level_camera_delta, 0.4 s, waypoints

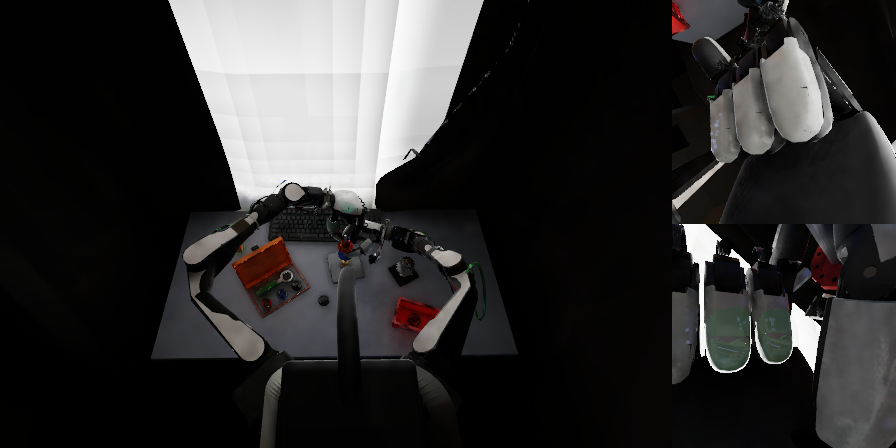R 34 1044 584, -74 -19 -65, 66 1 -75, 21, tips 38 93 75, 40 49 82, 18 74 8, 34 71 -5, 48 69 -18. L 41 925 576, 27 74 -62, 93 -3 37, 43, tips 28 -104 90, 32 -38 97, 16 -73 20, 28 -76 2, 48 -71 -4. Camera 1170, 0 83 55, 100 0 0

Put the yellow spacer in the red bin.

R500498501500500502486t501500500i500500500 L490526506500498500506t500500500i500499500
